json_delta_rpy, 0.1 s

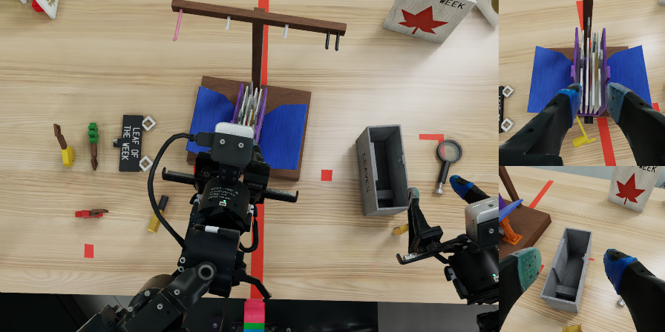R 248 -234 189, 89 27 -37, 28 -96 -1, 51. L 303 21 187, 81 -13 -58, -16 -99 0, 22. Camera 132 7 822, 22 0 -98, 1 -100 0

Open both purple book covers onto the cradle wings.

{"right": {"grip": 0.55}, "left": {"position": {"x": 4.7, "y": 0.5, "z": -8.0}, "rotation": {"roll": 0.1, "pitch": 0.3, "yaw": 0.0}, "grip": 0.00}}
